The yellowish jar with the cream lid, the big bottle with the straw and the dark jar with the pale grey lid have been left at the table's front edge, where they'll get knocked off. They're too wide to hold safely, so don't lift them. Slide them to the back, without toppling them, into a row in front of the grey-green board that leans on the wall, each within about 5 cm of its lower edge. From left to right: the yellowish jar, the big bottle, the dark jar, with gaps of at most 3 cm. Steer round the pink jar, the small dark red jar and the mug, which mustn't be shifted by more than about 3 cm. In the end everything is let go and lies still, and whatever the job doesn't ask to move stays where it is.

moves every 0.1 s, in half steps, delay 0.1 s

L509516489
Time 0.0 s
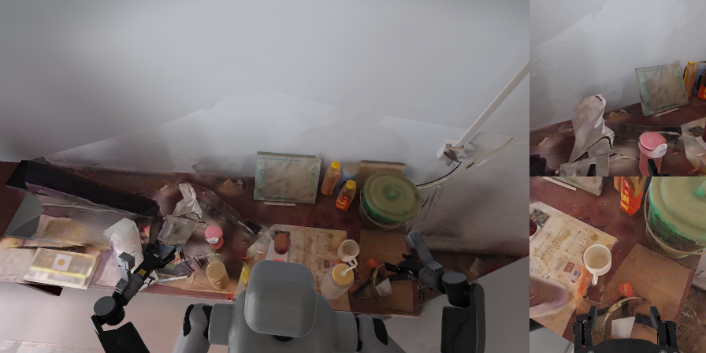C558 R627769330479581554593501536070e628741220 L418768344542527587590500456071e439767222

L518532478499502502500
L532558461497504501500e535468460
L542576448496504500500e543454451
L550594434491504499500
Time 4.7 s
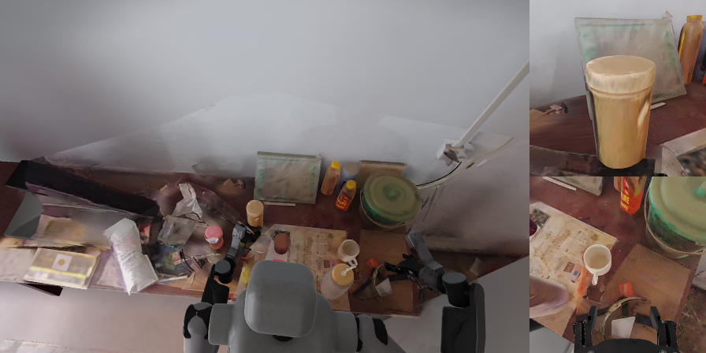C558 R627769330479581554593501536070e628741220 L498818388540532586590500457059e456791251

L527494557
L522496545501498498500e500510548
L517496538e489506542
L513498526502498501500
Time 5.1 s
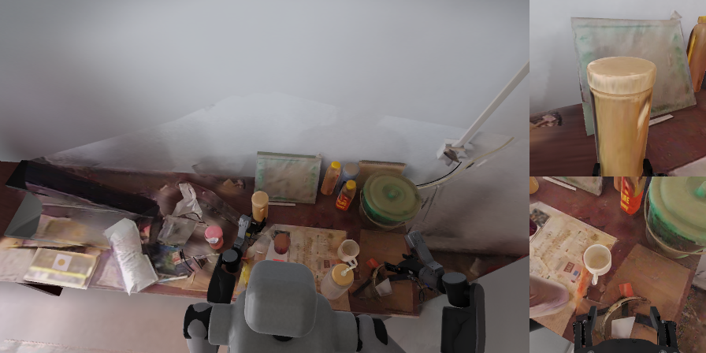C558 R627769330479581554593501536070e628741220 L503818398539531587591499459059e458795261

L509498519
L506498510
L502496504e489500507
Le487500506
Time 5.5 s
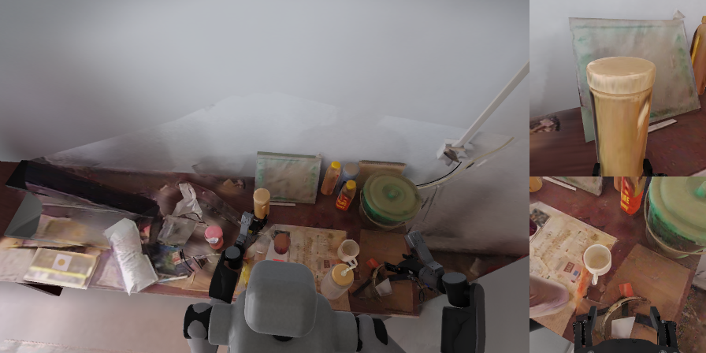C558 R627769330479581554593501536070e628741220 L504818401538531587592500460059e458795265

hold
L501496503
L501496503
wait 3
R490516501502498501500 L504490486499508502500
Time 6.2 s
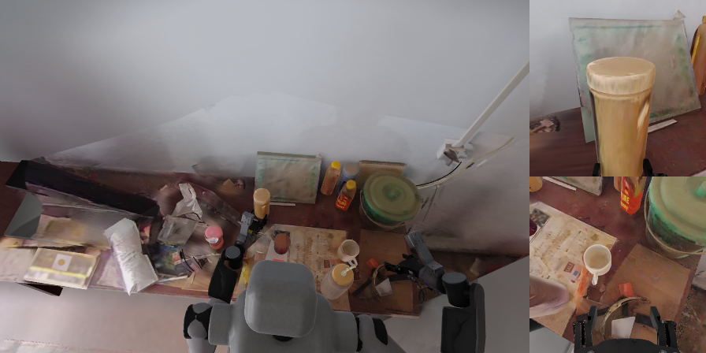C558 R627769330479581554593501536070e628741220 L504817401538531587592500460059e456795265

R482534503506496501500 L507480469496516502500
R468562502511492504500 L506470450495530504500
R460582502513490505500e454522464 L506462439494538506500
R451596485517490510500e431520448 L498460441495542509500
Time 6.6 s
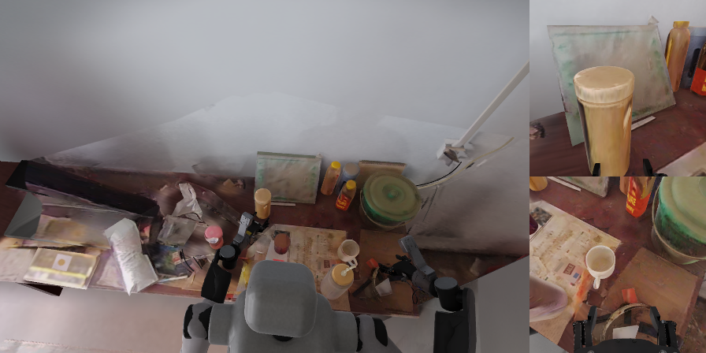C558 R623778331476578558592499540070e622745216 L507812394552534578583500445059e448793265

R447602467519490511500 L500460444495548509500
R451594441520494514500 L491464456497548510500
R451584425522496518500 L489462463498546511500
R454574413520498517500 L484470463498546511504
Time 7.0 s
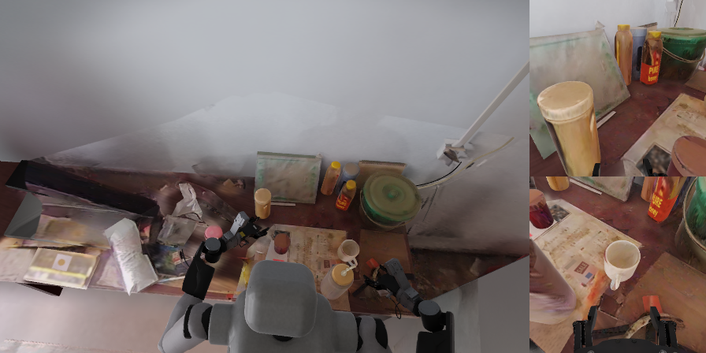C558 R613796324466565568588497547070e605748205 L508804382574540554559500419059e431787269

R451566406519500518500e377504465 L480476463499548509500
R442562413519502518500e386502477 L471484458499546509505
R433560424520504517500 L467488450500546507500
R427552443517502515500 L461496431501548505500
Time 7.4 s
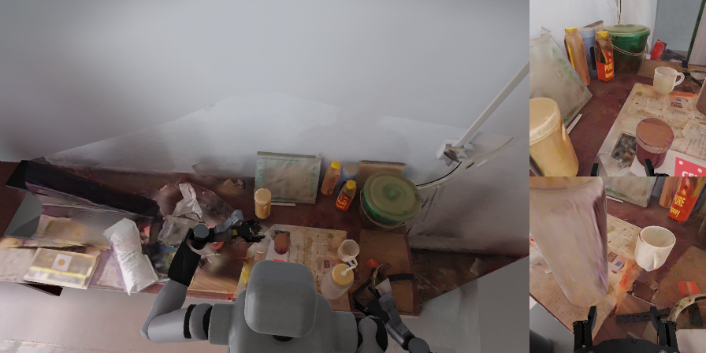C558 R602809307458549576587498549070e583748198 L505798371587544524526502403063e419778278

R428546460514504513500e462484494 L454502420500546504500
R445530479511504509500e492480493 L454512404498542503500e443436494
R459524483505502507500 L456518393498538503500e442430485
R480512491 L463548386494534503500
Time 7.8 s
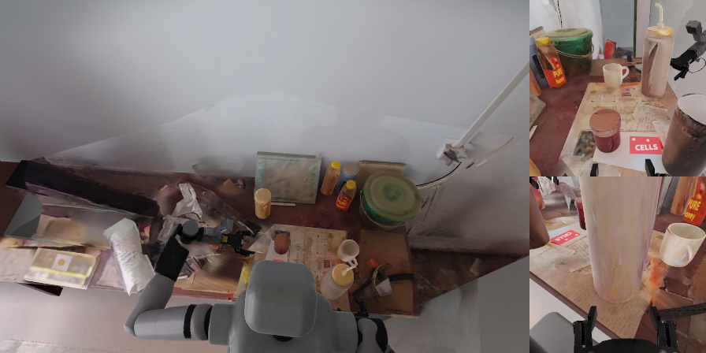C558 R589817300456538582588499548070e574746197 L498798353589545494492504400064e409769280

R495504497 L474562390493528496500
Re521488496 L484574412489520491500e491486483
Re525486496 L490578434487516490500e493492508
R495502497 L494564459488512493500
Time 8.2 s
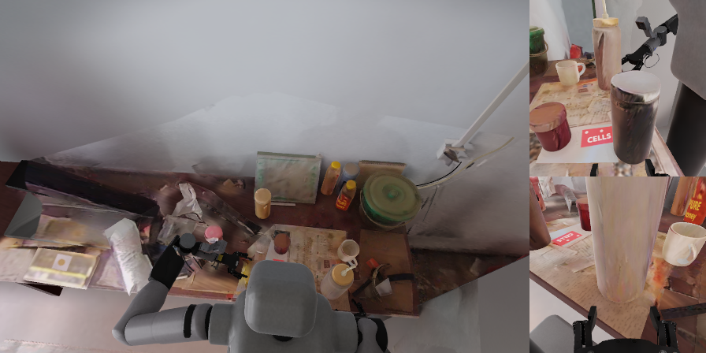C558 R588817300457537582588499547070e575745197 L494809333588540475473501404064e405763276

L497544477491508495500
L500522493498504496500
L498508499e496492511
Le495492509
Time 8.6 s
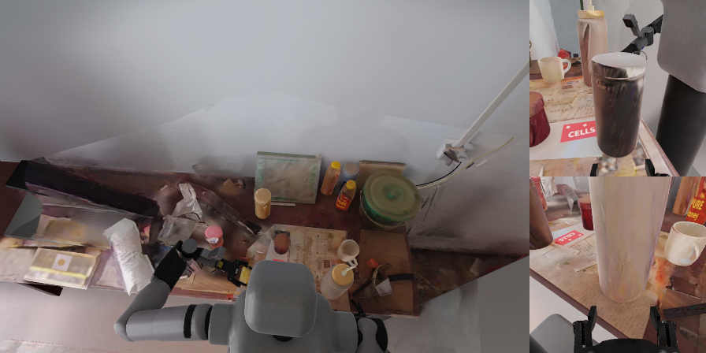C558 R587818300456537582588500547070e576744197 L493817328588535469468498405064e406764279

L497504501
hold
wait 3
R494500515
R487502527
